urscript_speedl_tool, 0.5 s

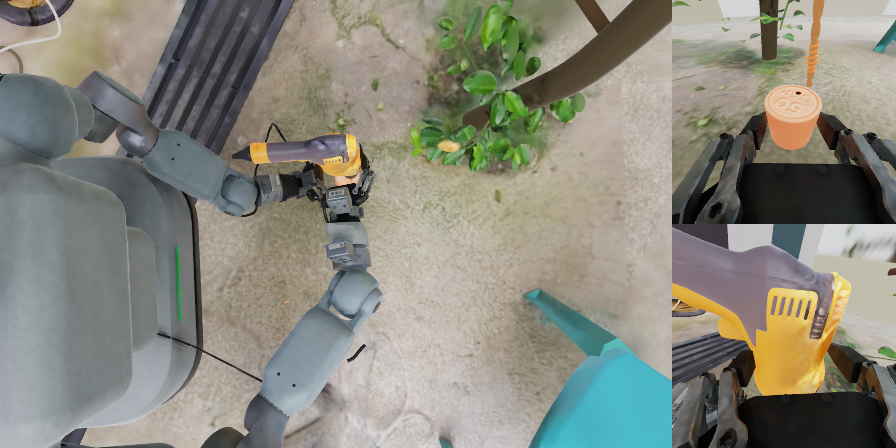R 15 1007 225, -9 16 98, 95 -27 14, 86. L 40 1276 214, 90 38 21, 23 0 -97, 61. Camera 1318, 1 100 7, 100 -1 0

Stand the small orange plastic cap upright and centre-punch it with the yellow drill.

speedl(in_tool([-0.008, -0.004, 0.020, -0.02, 0.05, 0.08]), a=5) # right
rq_move(138) # right
speedl(in_tool([-0.010, 0.000, 0.005, 0.01, 0.00, 0.00]), a=5) # left
rq_move(205) # left
